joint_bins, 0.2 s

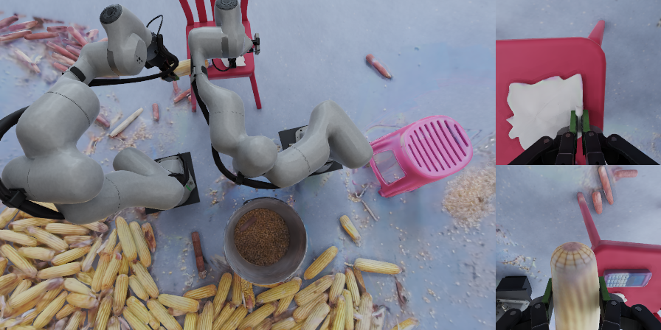R joints -51 30 -144 -146 4 125 -108, -400 -189 403, 0 26 -97, -100 0 0, 52. L joints 111 -79 81 -123 76 89 87, -443 43 300, 0 0 -100, 99 -15 0, 9. Camera 220 -47 1388, -20 5 -98, 23 97 0

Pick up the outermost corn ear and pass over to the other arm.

128 128 128 128 128 128 128 34 129 127 128 127 128 129 128 84
